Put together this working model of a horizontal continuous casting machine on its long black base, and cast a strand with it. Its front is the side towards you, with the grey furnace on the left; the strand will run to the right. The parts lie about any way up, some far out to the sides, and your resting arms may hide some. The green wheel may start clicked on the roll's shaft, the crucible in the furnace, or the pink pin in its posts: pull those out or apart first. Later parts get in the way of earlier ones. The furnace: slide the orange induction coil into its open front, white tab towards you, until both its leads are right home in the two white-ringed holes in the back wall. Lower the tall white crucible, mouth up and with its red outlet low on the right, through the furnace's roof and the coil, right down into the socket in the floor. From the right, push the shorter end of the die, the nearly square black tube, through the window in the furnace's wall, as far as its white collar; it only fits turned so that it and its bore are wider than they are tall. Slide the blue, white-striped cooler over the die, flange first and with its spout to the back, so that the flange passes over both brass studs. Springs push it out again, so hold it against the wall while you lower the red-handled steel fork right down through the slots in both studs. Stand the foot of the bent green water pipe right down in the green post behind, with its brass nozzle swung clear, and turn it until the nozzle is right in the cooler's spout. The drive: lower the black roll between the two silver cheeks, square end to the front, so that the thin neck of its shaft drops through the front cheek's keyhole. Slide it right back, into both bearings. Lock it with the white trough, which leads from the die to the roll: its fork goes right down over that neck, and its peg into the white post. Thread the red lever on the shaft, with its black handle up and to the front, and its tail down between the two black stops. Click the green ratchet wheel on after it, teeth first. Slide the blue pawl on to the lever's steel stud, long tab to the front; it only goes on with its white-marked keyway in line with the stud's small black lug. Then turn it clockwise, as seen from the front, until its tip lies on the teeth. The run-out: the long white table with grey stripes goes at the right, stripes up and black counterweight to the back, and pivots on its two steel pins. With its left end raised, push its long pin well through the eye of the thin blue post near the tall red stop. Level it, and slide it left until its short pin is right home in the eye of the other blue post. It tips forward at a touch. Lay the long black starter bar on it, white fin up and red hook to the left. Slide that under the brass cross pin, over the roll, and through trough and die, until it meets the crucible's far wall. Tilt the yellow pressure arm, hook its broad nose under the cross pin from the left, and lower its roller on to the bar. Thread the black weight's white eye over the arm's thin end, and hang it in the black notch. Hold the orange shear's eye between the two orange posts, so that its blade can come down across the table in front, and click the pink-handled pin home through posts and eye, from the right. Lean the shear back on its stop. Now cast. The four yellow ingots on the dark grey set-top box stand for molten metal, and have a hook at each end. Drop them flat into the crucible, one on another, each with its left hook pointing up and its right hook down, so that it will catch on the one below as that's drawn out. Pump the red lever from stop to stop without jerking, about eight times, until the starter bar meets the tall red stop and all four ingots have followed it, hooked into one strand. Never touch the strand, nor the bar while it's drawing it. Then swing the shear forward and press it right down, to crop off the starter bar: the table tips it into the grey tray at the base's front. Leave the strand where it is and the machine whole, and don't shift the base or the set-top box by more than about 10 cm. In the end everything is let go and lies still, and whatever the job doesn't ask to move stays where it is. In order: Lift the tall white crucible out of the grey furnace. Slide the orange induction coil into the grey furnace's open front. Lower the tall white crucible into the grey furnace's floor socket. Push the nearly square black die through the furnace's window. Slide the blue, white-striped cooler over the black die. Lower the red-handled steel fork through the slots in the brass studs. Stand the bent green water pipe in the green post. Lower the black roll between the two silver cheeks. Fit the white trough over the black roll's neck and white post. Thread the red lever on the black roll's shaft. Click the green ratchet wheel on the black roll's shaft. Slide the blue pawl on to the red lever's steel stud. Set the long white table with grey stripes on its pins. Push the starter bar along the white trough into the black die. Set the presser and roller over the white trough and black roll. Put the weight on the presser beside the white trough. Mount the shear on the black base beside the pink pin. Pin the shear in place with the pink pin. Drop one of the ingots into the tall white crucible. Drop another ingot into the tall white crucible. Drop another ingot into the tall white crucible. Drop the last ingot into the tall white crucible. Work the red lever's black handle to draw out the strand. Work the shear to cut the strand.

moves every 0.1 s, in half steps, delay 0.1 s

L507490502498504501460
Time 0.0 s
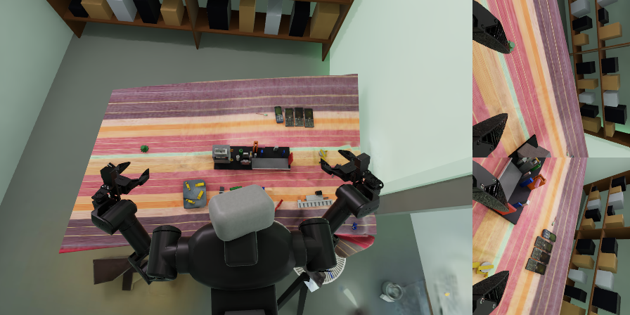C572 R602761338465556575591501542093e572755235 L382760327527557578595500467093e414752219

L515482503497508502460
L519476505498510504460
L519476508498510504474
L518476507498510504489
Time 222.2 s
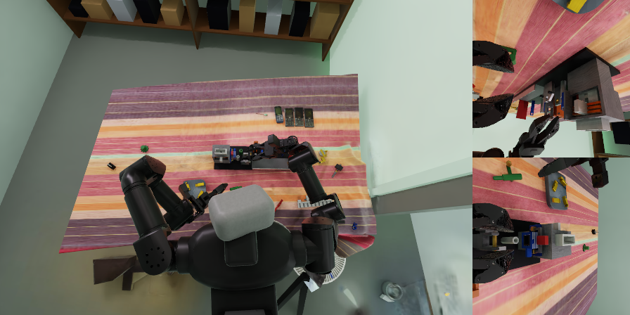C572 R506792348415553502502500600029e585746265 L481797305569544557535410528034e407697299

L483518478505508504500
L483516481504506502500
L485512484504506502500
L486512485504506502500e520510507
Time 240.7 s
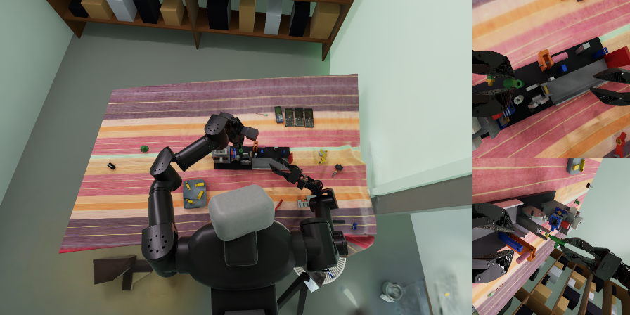C572 R540798339419516557544451576029e586751234 L501785357523597491457502410015e429716299

L500508500499498498490e498492504
L497510502
L498510501498498501490
L500510500
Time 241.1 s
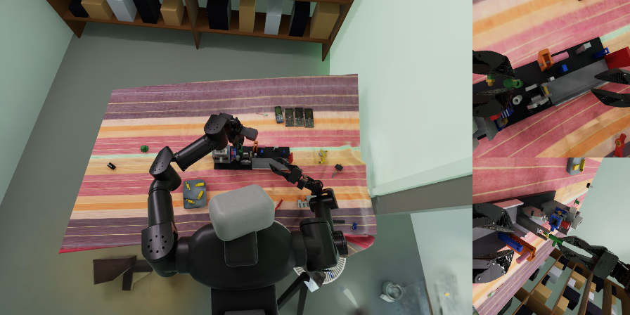C572 R540798339419516557544451576029e586751234 L501787357524597490458501409015e429716300

L502510499499498498490
L500510497
L500506497
hold
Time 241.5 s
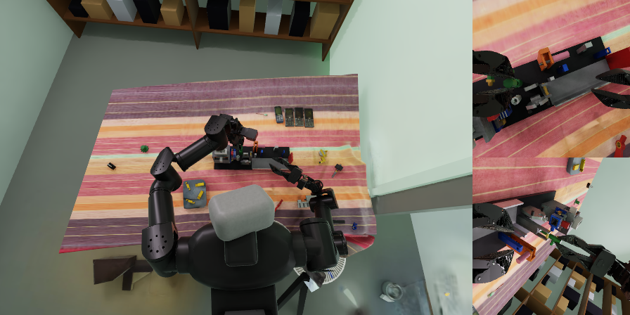C572 R540798339419516557544451576029e586751234 L502789357524596490459501409015e429717299

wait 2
L500498500
hold
L500496500
L502496499498498501490
L502502499
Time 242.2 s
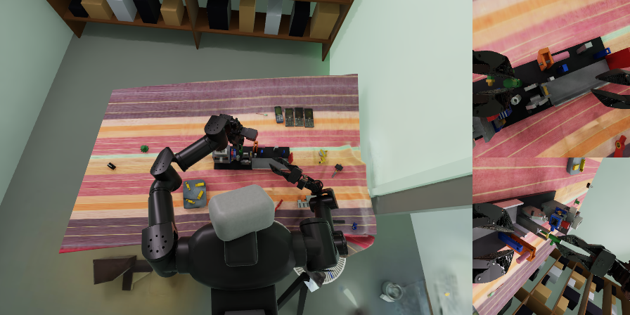C572 R540798339419516557544451576029e586751234 L502789356524596490459501409015e429717299

L502508499
L498514501
L499514498
L499514498
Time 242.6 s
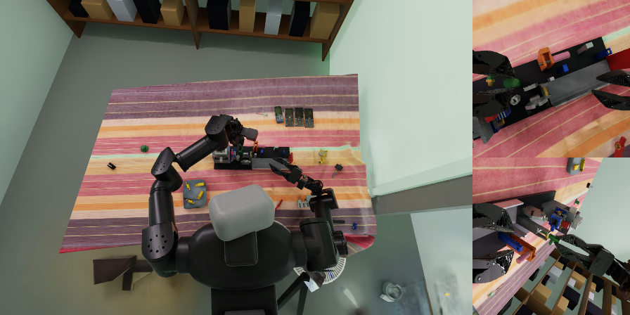C572 R540798339419516557544451576029e586751234 L502790357524596490460500408015e430717299

L499512498
L499512498
L500512500
L499512498
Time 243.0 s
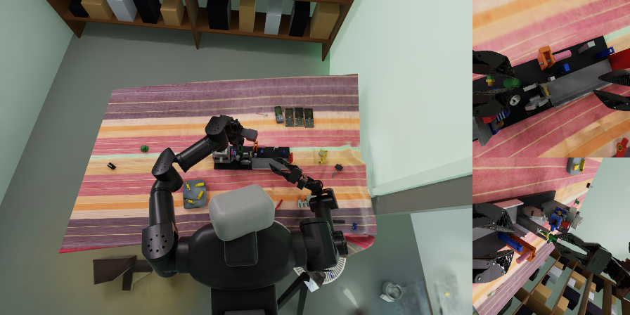C572 R540798339419516557544451576029e586751234 L502792356524596490460500408015e430718299

L499512498e500494503
L499512498e500494503
L499512498
L499512498
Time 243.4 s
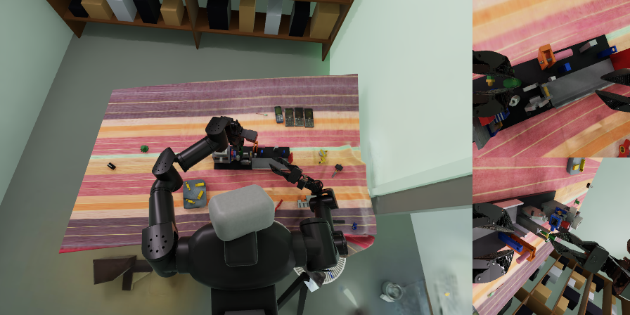C572 R540798339419516557544451576029e586751234 L502794356524596490460500408015e430717299

L499512498
L499508498
L499504498
hold
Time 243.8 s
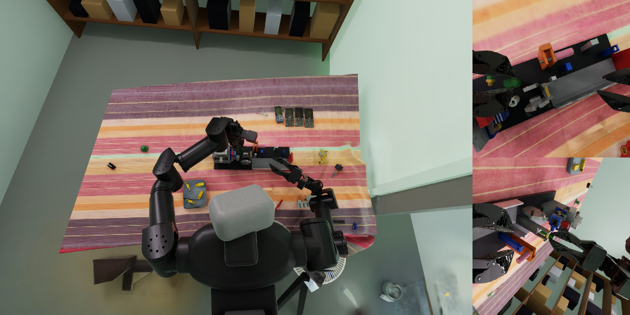C572 R540798339419516557544451576029e586751234 L502795356524596490460500409015e431718299

hold
L499504498
L499506498501502502490
L499504498
L497504500
L497504500
L499504498
L499504498
L497504500
L497504500
L497504500
L497504500
L499504498
L499504498
L497504500
L497504500
L497502500500488500490
L498502501500474500490
L500500500500470500490
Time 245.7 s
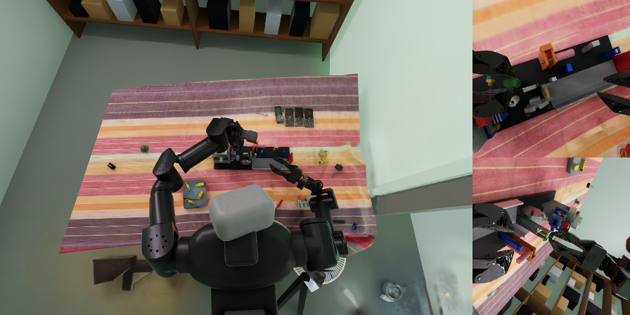C572 R540798339419516557544451576029e586751234 L502796356525597491464501407015e431718299

L501500502500470500490
L501500502500470500490
L500500500500470500490
L500500500500470500490
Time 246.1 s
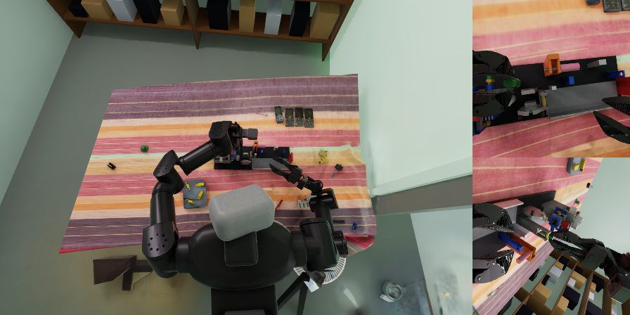C572 R540798339419516557544451576029e586751234 L502796357526597497486500401015e431721297

L500500500500468500490
L500500500500482500490
hold
hold
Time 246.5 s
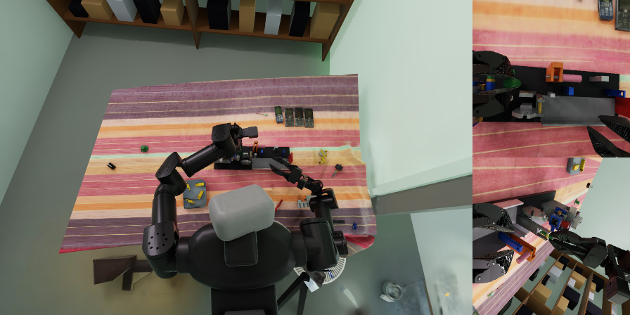C572 R540798339419516557544451576029e586751234 L502796357526597501502500400015e433723296

hold
L500500500500498500516
L500500500500500500516
L500500500500500500514
L501498502502500499506
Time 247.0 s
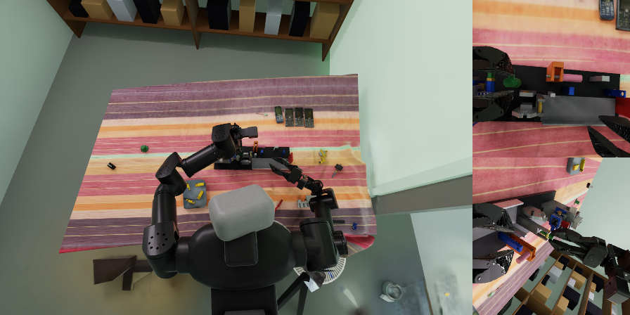C572 R540798339419516557544451576029e586751234 L502796357526597501502500400026e433723296

hold
hold
L498498504
L498498504
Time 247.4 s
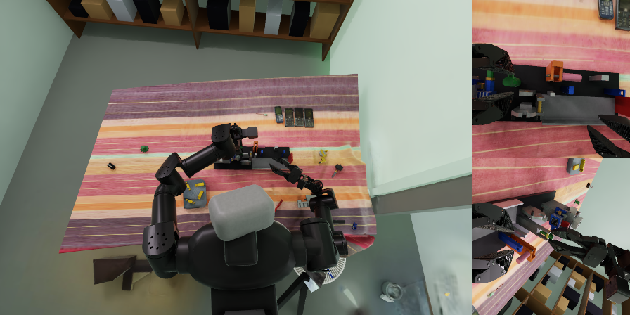C572 R540798339419516557544451576029e586750234 L502796356526596501502500400029e432723296

R510500493500496490500 L497486502
R519502485497492480500 L496476501
R528502481498492474500 L492468503
R521500481499494478500 L491468504
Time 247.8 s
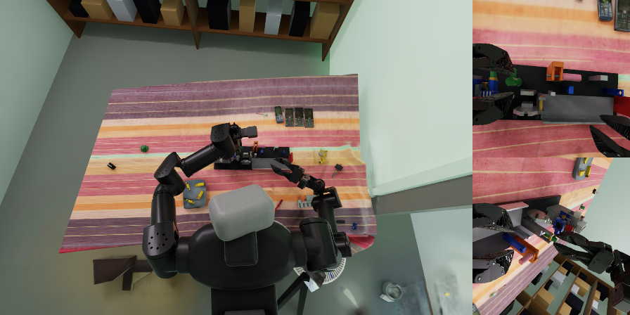C572 R542798338419524554537449578029e589749232 L501794356526596501502500400029e431722296

R515500483499494486500 L492468506
R512502486499494486500 L492466503
R515504486499496486500 L492466503
R515500486499496486500 L492468503
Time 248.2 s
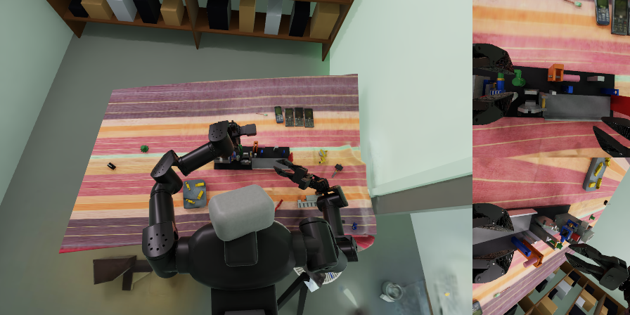C572 R545798335421534551527445579029e593746228 L499788356526596501502500400029e429720297

R512502489499496488500 L495474504
R515500486498494484500 L497484502
R523504480497492477500 L498494501
R524500479498492474500
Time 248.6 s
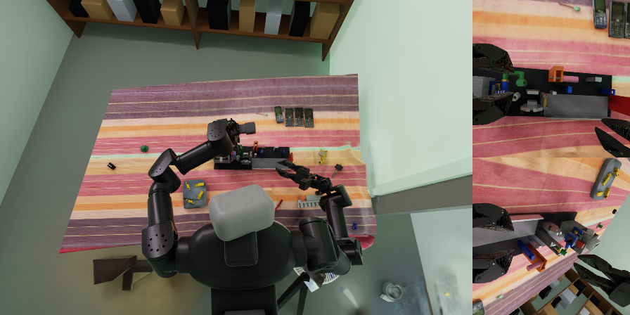C572 R548799333423543548519443580029e596744226 L498784357526596501502501400029e428718298

R524502479498492474500
R523502477499490476500
R524502479499492476500
R524502479498492474500 Le499488506
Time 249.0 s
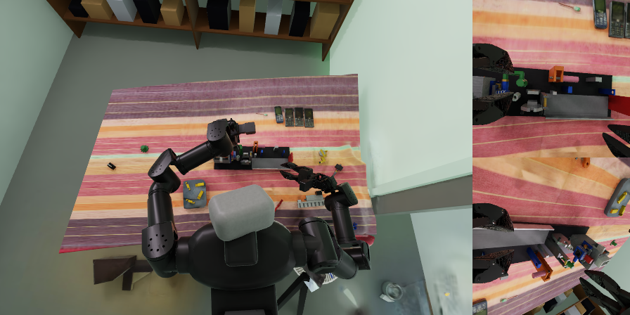C572 R553799329430557543503442582029e601740222 L498784357526596501502501400029e427718298

R523500477498492474500 Le499488506
R524500479496492475500 L498498504
R524500479496492475500
R525500481498490474500
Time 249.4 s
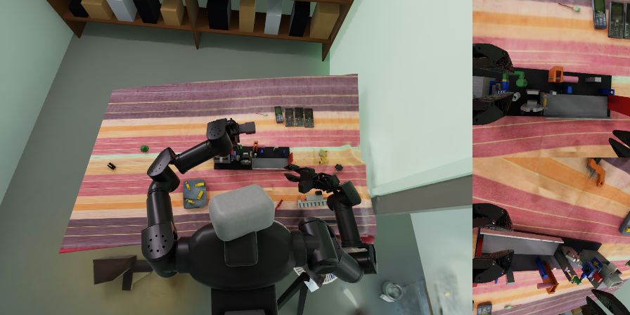C572 R558800325439570538489445583029e604736220 L498784357527596501502501400029e427717299

R524500479499490476500
R525500481499492476500e504492489
R525502481498492474500e503492490
R522500483499492476500
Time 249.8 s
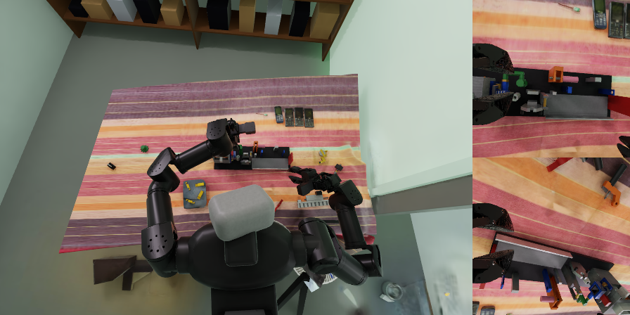C572 R563800322451580534473449582029e607733218 L498784357526596501502501400029e427717299

R524500482499492476500
R525500481496492475500
R525500483496492475500
R525500486498492474500
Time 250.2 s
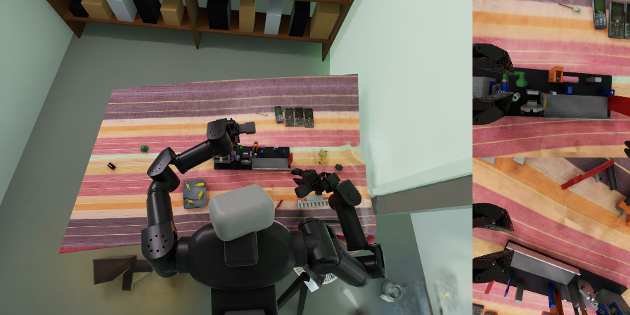C572 R568800319464588530460456581029e608731217 L498784357526596501502501400029e427717299

R525500483498492474500
R521500481497490477500
R522502483497490477500
R526502485498492474500
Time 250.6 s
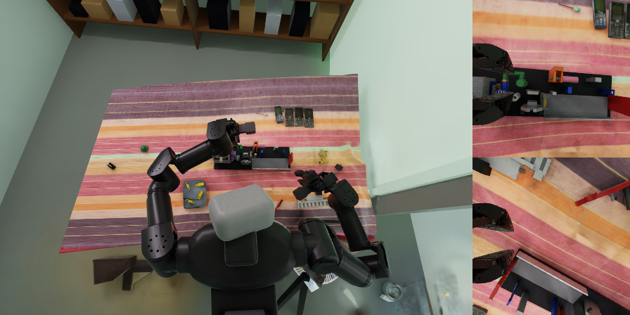C572 R574800316479594528449465579029e610729217 L498784357526596501502501400029e427717299

R523502485496492475500
R523502485497492477500
R526502488497492477500
R526502488497492477500 Le498490504
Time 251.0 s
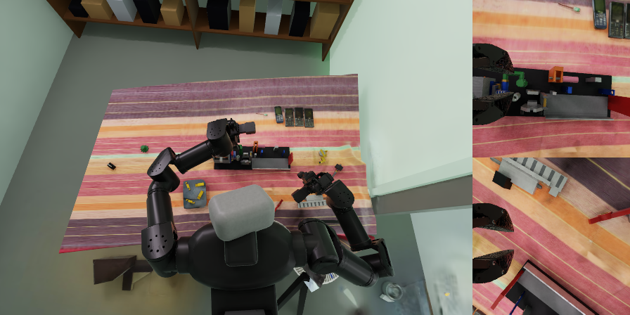C572 R580800314495597526439477576029e612727218 L498784357526596501502501400029e427717299

R515500493499494486500 Le498490504
R515500493499494488500 L494498502
R524502489497494482500
R528502487497494480500
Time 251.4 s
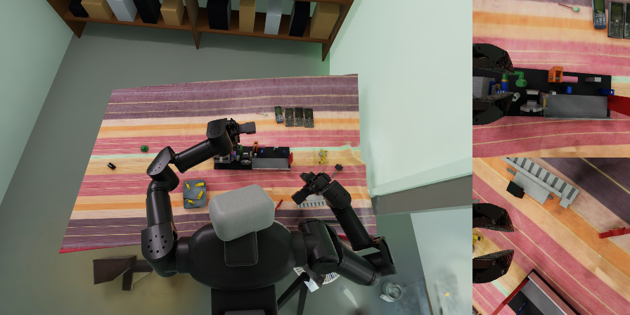C572 R585800313506597525434485573029e614726219 L499784357526596501502501400029e427716299

R526502488497494482500
R516502491497496490500
R517502492498496491500
R523502490498496491500
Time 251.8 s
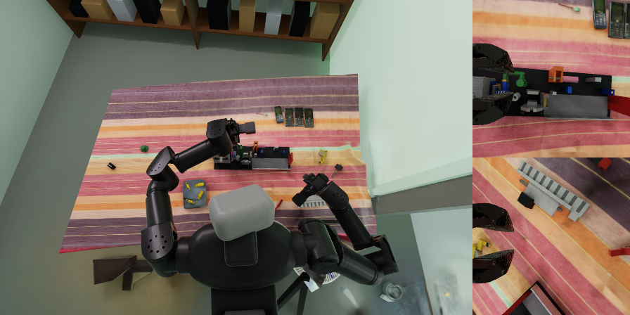C572 R590800311515596524430493571029e615724220 L498784357526596501502501400029e427716299

R528502491499496488500
R531500491499496488500
R530500490499496488500
R531500491499496488500
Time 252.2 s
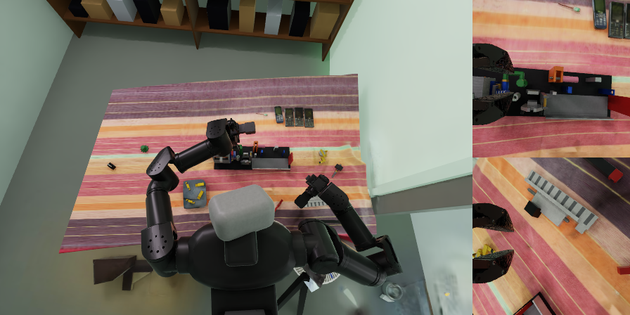C572 R595800310522595524428499570029e616722219 L498784357526596501502501400029e426716299

R524502492498496491500
R524502499498496491500
R528502504499496488500
R529500505499496488500
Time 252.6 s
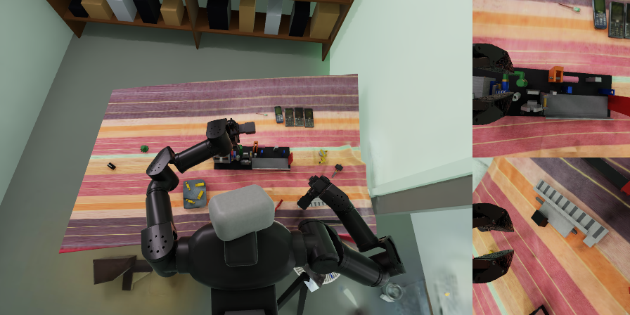C572 R600800310528593524426504568029e618720219 L498784357526596501502501400029e426716299

R529500505499496488500
R530500507499498488500
R529502505497498490500
R528502507498496491500
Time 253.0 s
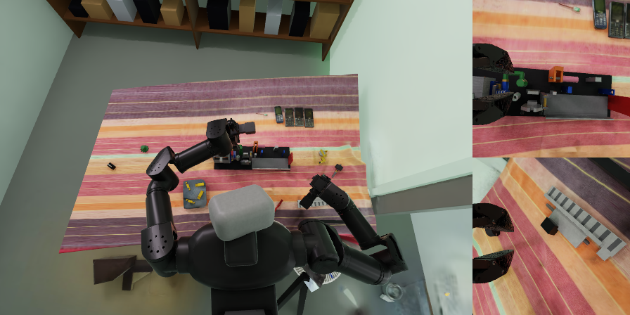C572 R606800311534591524426511566029e619719221 L498784357526596501502501400029e426716299

R524500505500496493500 Le499490506
R519500505500498493500 Le499490506
R519500508500498493500
R517500509500498493500
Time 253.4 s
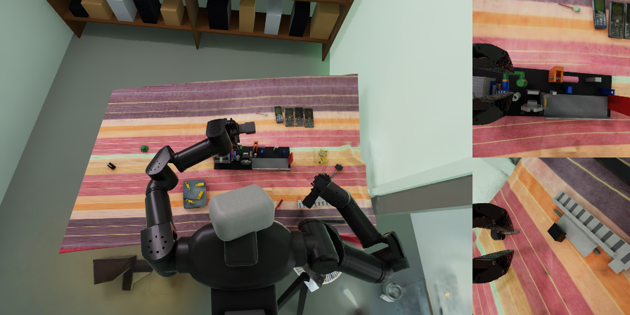C572 R611800312539589525425515565029e620718223 L498784357526596501502501400029e426715300

R517500509500498493500
R514502509498498494500
R513500508498498494500
R512500506
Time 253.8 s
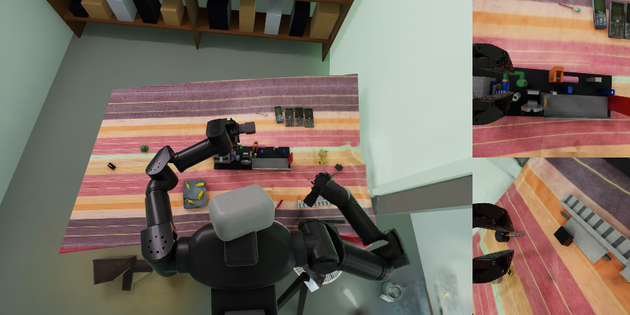C572 R614800314542587525425518564029e621717225 L498784357526596501502501400029e426715300

R511500504499498496500
R511500504
R509500506499498496500
R509500506
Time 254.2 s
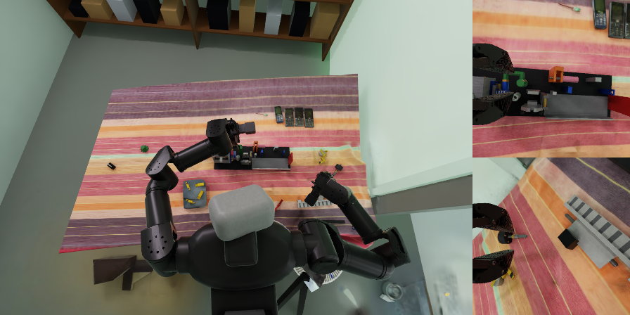C572 R616800315544586525425520563029e621717226 L498784357526596501502501400029e426715300

R508500504
R508500504500500497500
R508500507499498496500
R509500506
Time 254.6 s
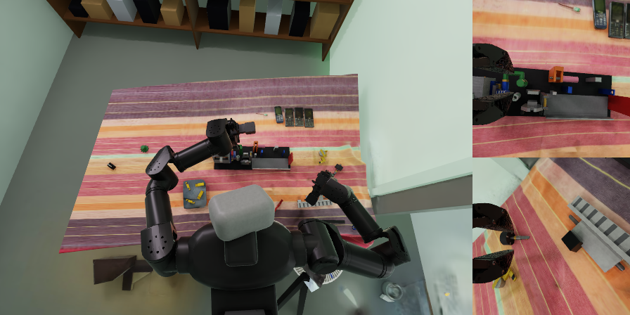C572 R618800316546585525425522562029e621717227 L498784357526596501502501400029e426715300

R511500504499498496500
R508500504
R506502505500500497500
R506500505500500497500
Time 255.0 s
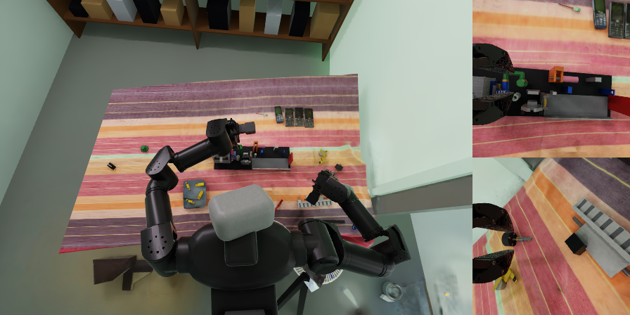C572 R619800317548584525425524562029e622717229 L498784357526596501502501400029e426715300

R504500502
hold
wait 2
R508510501502498503500
R515520503508496507500
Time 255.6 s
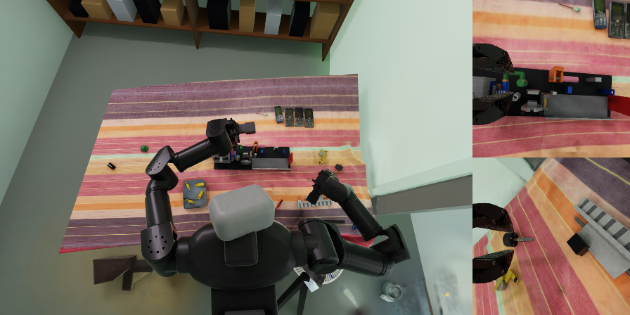C572 R620801318548584526425523561029e622717229 L498784357526596501502501400029e426715300

R522524499508498507500
R520526497507498510500
R519524498507498510500
R522524499506498508500
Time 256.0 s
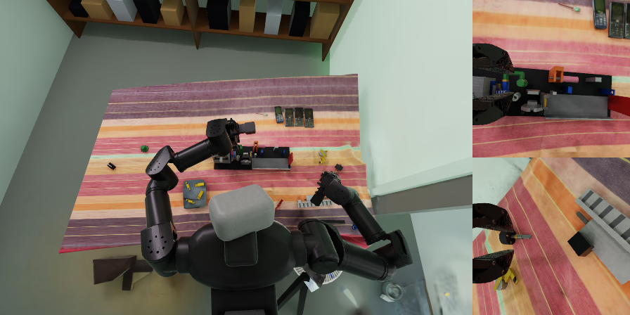C572 R623805319541585533422515560029e622715225 L498784357526596501502501400029e426715300

R517526499506498508500
R520524500506498508500
R519526498507498510500
R520524500507498510500
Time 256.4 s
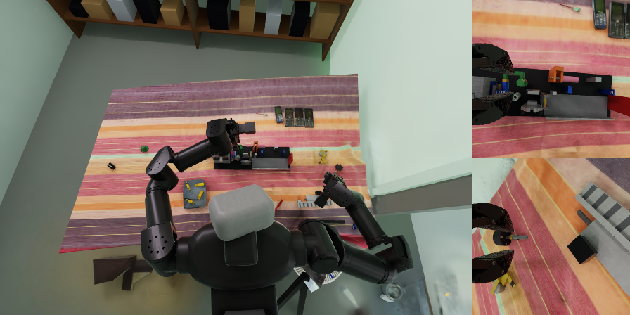C572 R626810320535586538420506559029e621715222 L498784357526596501502501400029e426715300

R513518498502500506500
R514516502501500502500
R509522508
R510526510501500502500
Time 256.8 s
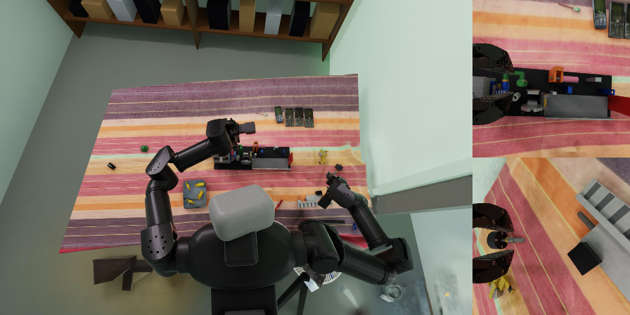C572 R629814321532586541419502558029e621715222 L498784357526596501502501400029e426715300

R507522510
R508518511
R506520511
R504516509
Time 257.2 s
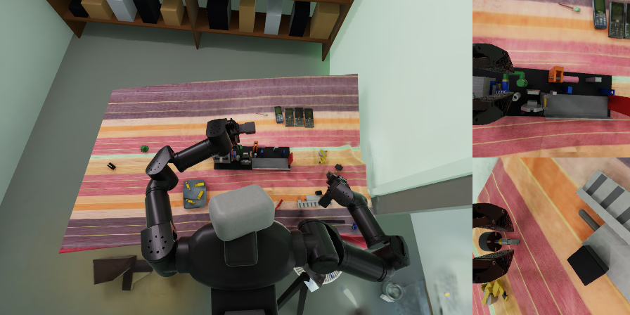C572 R631819323531586541419501558029e621717224 L498784357526596501502501400029e426715300

R503512508
R501506504501500502471
R498502501501500502471
R499502498501500502480
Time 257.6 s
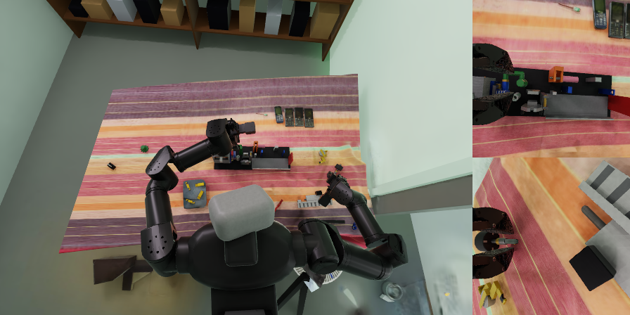C572 R632820324531586541419501558014e620718225 L498784357526596501502501400029e426715300

R499502498500500500493
R499502498500500500493
R499502498500500500493
R499490498
R499478498
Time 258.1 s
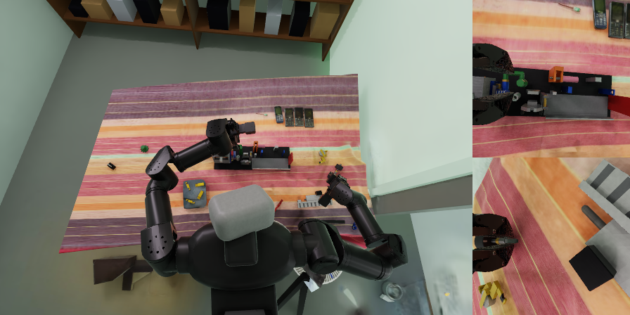C572 R631820324531586542419501558008e620718225 L498784357526596501502501400029e426715300

R500476500
R501476502
R499474498
R500468500
